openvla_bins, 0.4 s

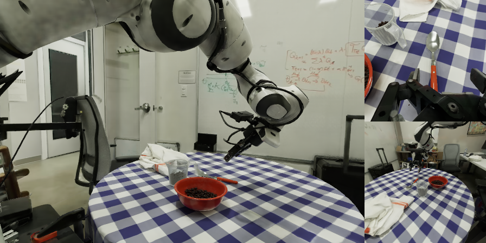R 188 144 771, -54 68 49, 61 -8 78, 81. Camera 306, 1 -100 -9

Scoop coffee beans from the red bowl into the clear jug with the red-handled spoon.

129 126 128 128 127 128 254
